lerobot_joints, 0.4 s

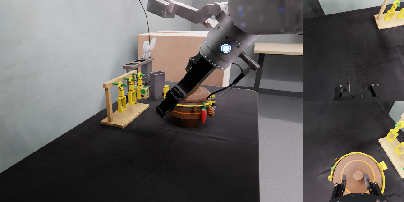R joints 80 45 -90 -97 64 36 23, 464 -17 173, 22 68 -70, 95 -31 0, 43. L joints -54 88 60 -126 -112 40 38, 425 320 191, 61 -8 -79, -14 -99 0, 29. Camera 275 695 364, 42 -83 -37, -90 -44 -2
{"right_j1.pos": 80.2, "right_j2.pos": 45.2, "right_j3.pos": -89.9, "right_j4.pos": -96.8, "right_j5.pos": 63.7, "right_j6.pos": 35.9, "right_j7.pos": 23.5, "right_grip.pos": 61, "left_j1.pos": -54.2, "left_j2.pos": 87.8, "left_j3.pos": 59.8, "left_j4.pos": -125.6, "left_j5.pos": -112.2, "left_j6.pos": 40.3, "left_j7.pos": 38.0, "left_grip.pos": 41}

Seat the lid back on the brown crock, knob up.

{"right_j1.pos": 81.4, "right_j2.pos": 52.4, "right_j3.pos": -88.6, "right_j4.pos": -106.2, "right_j5.pos": 66.0, "right_j6.pos": 38.6, "right_j7.pos": 21.9, "right_grip.pos": 63, "left_j1.pos": -54.2, "left_j2.pos": 87.8, "left_j3.pos": 59.8, "left_j4.pos": -125.6, "left_j5.pos": -112.2, "left_j6.pos": 40.3, "left_j7.pos": 38.0, "left_grip.pos": 42}
